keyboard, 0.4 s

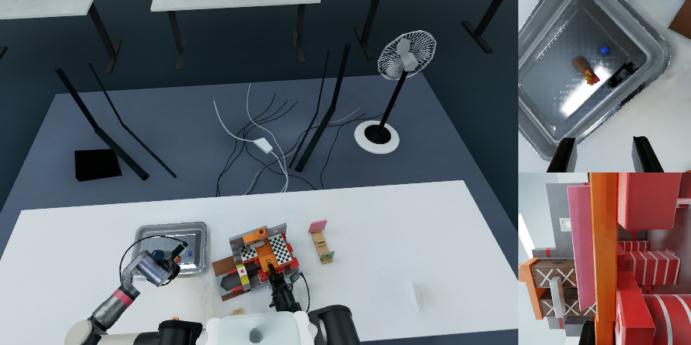R 30 1329 422, -35 -1 94, -1 100 0, 10. L -390 1257 414, -3 94 35, 76 25 -61, 46. Camera 1426, -1 82 57, 100 2 0

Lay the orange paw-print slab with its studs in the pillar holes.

R> r1 z15
